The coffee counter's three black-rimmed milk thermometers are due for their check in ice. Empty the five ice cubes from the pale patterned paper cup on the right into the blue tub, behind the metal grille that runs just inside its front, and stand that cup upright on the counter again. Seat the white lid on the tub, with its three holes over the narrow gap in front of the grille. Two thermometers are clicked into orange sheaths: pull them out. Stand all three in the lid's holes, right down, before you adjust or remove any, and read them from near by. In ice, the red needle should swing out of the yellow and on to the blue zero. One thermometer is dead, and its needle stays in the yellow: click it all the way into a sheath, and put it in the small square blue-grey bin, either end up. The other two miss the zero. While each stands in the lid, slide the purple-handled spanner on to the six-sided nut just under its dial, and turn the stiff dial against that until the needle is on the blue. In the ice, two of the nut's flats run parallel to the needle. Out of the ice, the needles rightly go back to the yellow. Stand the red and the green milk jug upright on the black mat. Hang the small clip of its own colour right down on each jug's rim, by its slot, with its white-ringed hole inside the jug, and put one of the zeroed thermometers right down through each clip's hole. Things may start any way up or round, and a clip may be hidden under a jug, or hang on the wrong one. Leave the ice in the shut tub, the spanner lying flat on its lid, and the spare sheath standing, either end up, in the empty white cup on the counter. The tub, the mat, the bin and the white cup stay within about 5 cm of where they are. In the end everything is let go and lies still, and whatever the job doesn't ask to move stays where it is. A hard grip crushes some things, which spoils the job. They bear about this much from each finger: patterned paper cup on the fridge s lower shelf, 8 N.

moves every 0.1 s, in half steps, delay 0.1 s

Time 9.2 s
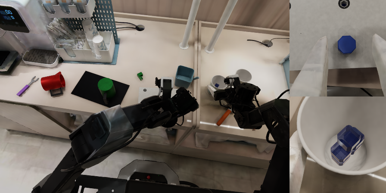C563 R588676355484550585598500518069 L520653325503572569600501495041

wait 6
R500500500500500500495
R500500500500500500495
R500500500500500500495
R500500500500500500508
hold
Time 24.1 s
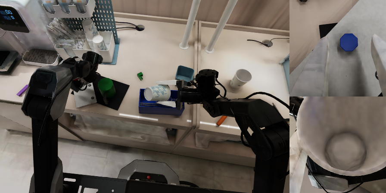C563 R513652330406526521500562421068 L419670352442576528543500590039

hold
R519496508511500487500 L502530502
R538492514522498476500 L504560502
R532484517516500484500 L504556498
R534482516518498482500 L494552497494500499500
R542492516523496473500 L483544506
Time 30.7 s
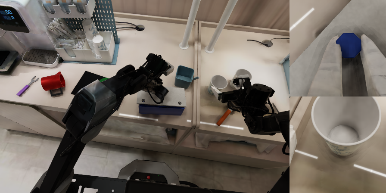C563 R590663346484551585598500518093 L520658337542585531568494426020

R500488496
R500494498
hold
hold
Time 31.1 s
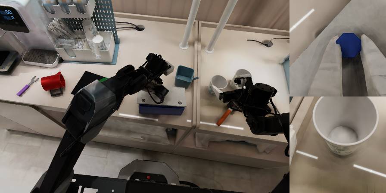C563 R590661346484551585598500518093 L520658337542585531567494426020

hold
hold
R516500502493510513475 L498510500
R533502507488520523475 L496518498500498502490
R545502509486526524487 L496522496
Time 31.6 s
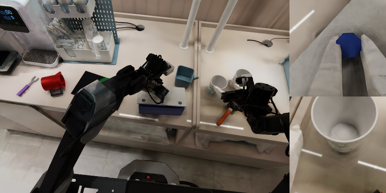C563 R593662346486554583599509511070 L521659337542585532567494426020

R545506507484528524500 L498522498
R545508505484528524500 L498512500
R545508503486528524500 L498506500
R544506501486528524500 L500504504
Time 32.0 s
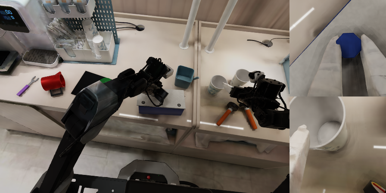C563 R601663346491560580596527490069 L520662336542585531567494426020

R542508499484528524500 L505502508
R542508499486530524500 L507504511
R542508497486530524500 L509508511
R542508496486530522500 L505510508
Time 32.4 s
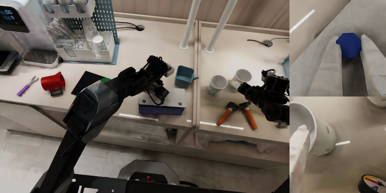C563 R609664346495567574585542467069 L522661338542585532567494426020

R544506495488530521500 L500510502
R542506494488530521500 L498512498504498498490
R541508492488530521500 L498514498512500495490
R541508490488530521500 L496514496515500494490
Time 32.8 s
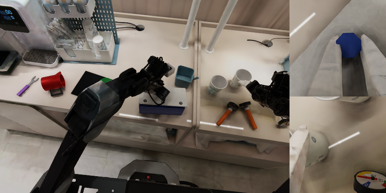C563 R617666344499573569568551447069 L522662338544582535567495426020

R541506490488532521500 L495516494515498494490
R541506488490534521500 L495518494510498497490
R539506488490532521500 L493520493506500497490
R539508486488532519500 L496512496
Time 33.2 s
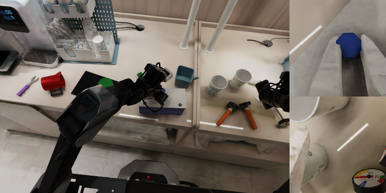C563 R624667341502578563544555430069 L522664338547577542567499426020

R539506486490532519500 L496506498
R536504484490534519500 L496508498
R538504482490534519500 L496508500
R536506480490534517500 L498506500
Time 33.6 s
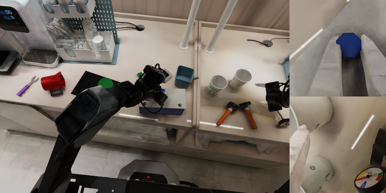C563 R631668338504583556518554418069 L522664338548577543567500426020

R536506480490534517500 L498506500
R534506478492534517500 L498506500
R536504478492534517500 L498506500
R534506476490534517500 L498504500
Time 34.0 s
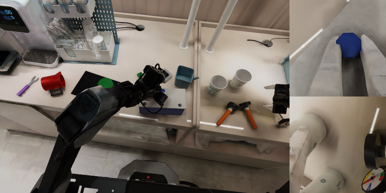C563 R638668333506587549490549414069 L522664338548577543567500426020

R534504476492536517500
R531504474492536517500
R533504472490534515500
R531504473490534515500
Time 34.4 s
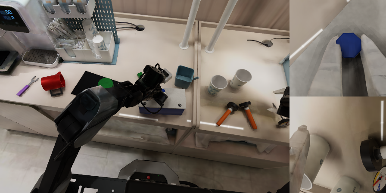C563 R644669328506591542462541417069 L522664338548577543567500426020

R529506473492536515500
R529504471491536513500
R529504471491536513500
R527504469491536513500
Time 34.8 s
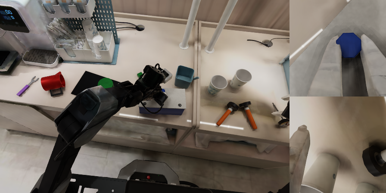C563 R649669322506594535438531428069 L522664338548577543567500426020

R527504467491536513500
R525504467489538513500
R525504467489538511500
R523504467491536511500
